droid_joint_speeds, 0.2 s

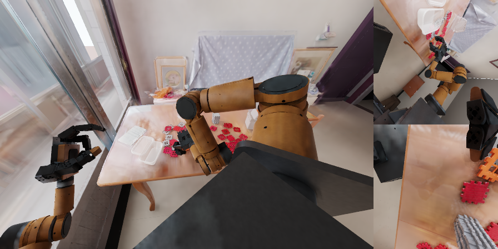R joints -20 97 107 104 51 -113 2, 487 -349 20, -9 -4 -99, -56 83 2, 69, tips -94 -70 152, -118 -142 151, -93 -160 152, -38 -90 41, -19 -109 34. L joints -90 -103 -95 93 21 43 89, 523 40 329, -39 -92 2, 92 -39 10, 69, tips -93 70 152, -117 143 154, -92 160 151, -37 91 42, -18 109 35. Torso joints 477. Base. Head -38 42. Camera 79 -39 686, 59 -46 -66, -61 -79 0

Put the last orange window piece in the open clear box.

[-0.01, 0.01, 0.00, -0.04, 0.00, 0.01, -0.02, 0.59, -0.002, -0.005, -0.004, 0.025, 0.032, -0.004, 0.028, 0.036, 0.001, 0.000, 0.000, 0.000, 0.000, 0.000, 0.000, 0.00, 0.00, 0.00, 0.00, 0.00, 0.00, 0.00, 0.55, 0.000, 0.000, 0.000, 0.000, 0.000, 0.000, 0.000, 0.000, 0.000, 0.000, 0.000, 0.000, 0.000, 0.000, 0.000, 0.000, 0.000, 0.000, 0.00, 0.00, 0.00]
